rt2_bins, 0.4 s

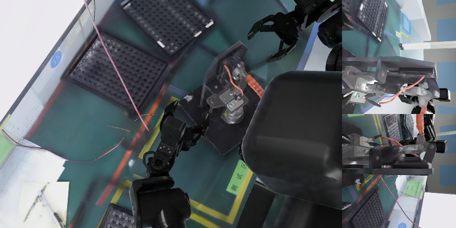R 225 -431 191, 47 84 -28, 87 -49 1, 82. L 309 -181 185, 1 -97 -25, -100 -1 0, 83. Camera 165 223 1207, 17 -33 -93, -89 -46 0

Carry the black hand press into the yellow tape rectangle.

0 126 133 125 132 127 135 60 125 121 128 128 128 120 59
